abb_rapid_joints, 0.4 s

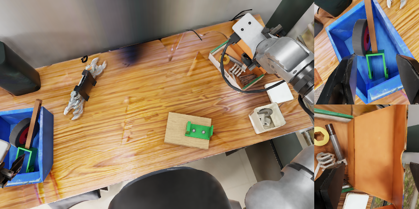R joints -76 -79 67 7 73 61 -10, 357 -331 120, 54 -34 -77, 28 -79 54, 77. L joints -90 126 -97 -19 -60 20 -30, 247 305 128, 61 -20 -77, -58 -78 -25, 46. Camera 87 15 698, 30 -8 -95, -27 -96 0
T_ROB_R: MoveAbsJ [-76.4,-79.4,67.1,6.7,72.8,61.1,-10.1], vmax, fine, tool0;
T_ROB_R: g_MoveTo 76.8;
T_ROB_L: MoveAbsJ [-90.4,126.0,-96.9,-19.2,-59.8,20.0,-30.0], vmax, fine, tool0;
T_ROB_L: g_MoveTo 46.1;

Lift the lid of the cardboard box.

T_ROB_R: MoveAbsJ [-76.1,-77.0,66.4,12.2,74.4,58.9,-3.0], vmax, fine, tool0;
T_ROB_R: g_MoveTo 76.9;
T_ROB_L: g_MoveTo 45.8;
